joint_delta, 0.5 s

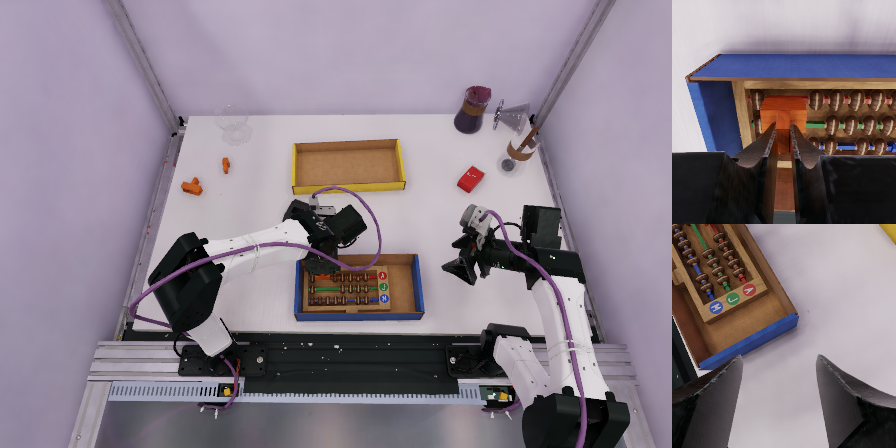R joints -7 46 41 -51 -54 -51, 191 -207 171, 41 78 -47, 88 -47 -1, 57. L joints -54 93 65 -51 -18 -53, 200 80 68, 36 3 -93, 2 -100 -3, 10. Camera -179 25 966, 49 2 -87, 1 -100 -2

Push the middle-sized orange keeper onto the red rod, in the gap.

R500500500500500500501 L504517501511515507490
